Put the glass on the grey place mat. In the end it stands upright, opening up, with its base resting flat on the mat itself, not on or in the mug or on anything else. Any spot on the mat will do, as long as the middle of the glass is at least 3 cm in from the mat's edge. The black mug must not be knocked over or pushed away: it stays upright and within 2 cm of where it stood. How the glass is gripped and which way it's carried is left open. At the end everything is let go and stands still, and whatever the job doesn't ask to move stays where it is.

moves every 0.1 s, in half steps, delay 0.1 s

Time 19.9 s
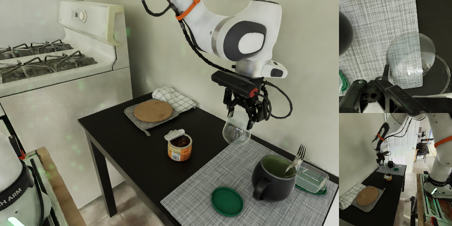C532 R557593381502600499448502586077e460471339

R531528493503496505490
R528528492503496505490
R528528492503496505490
R526526493505496504490
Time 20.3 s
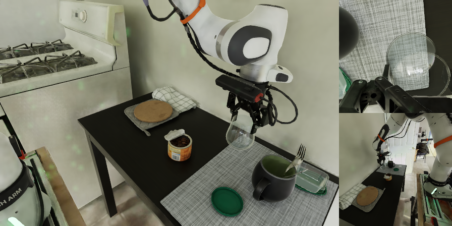C532 R560595378502600499448502586077e462473339

R526526493505496504490
R526526493505496504490
R527526495505496504490
R525526499504496502490
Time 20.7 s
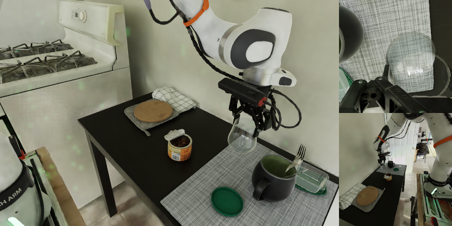C532 R561597376501600499448502586077e463474338

R523522502504496502490
R520520506504496502490
R520518506504496502490
R519516507504496502490
